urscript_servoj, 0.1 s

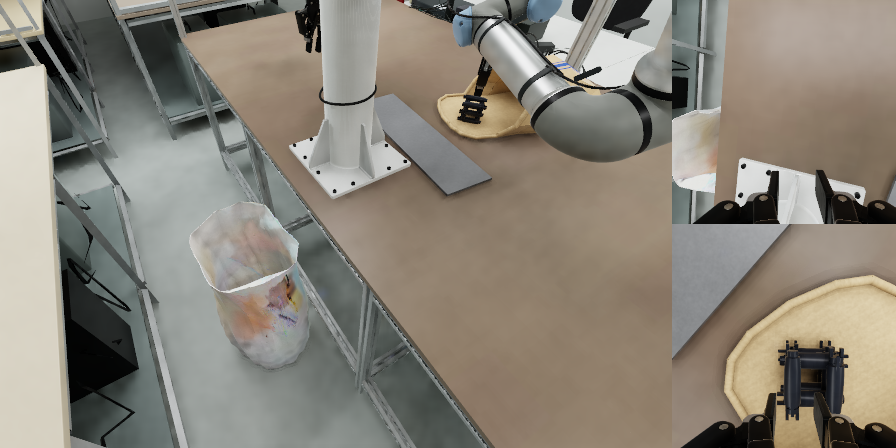R joints 31 -46 97 -100 110 -57, 408 -64 119, 0 1 -100, 81 58 0, 33. L joints 11 -94 -151 -73 -93 165, 7 235 231, -25 -2 -97, 96 11 -25, 33. Camera -474 -682 634, 34 57 -75, 85 -52 -2
servoj([0.5452, -0.7950, 1.6849, -1.7368, 1.9217, -0.9989]) # right
rq_move(158) # right
servoj([0.1834, -1.6349, -2.6431, -1.2756, -1.6237, 2.8844]) # left
rq_move(160) # left

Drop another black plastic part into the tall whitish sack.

servoj([0.5363, -0.7979, 1.6482, -1.7013, 1.9160, -0.9879]) # right
rq_move(160) # right
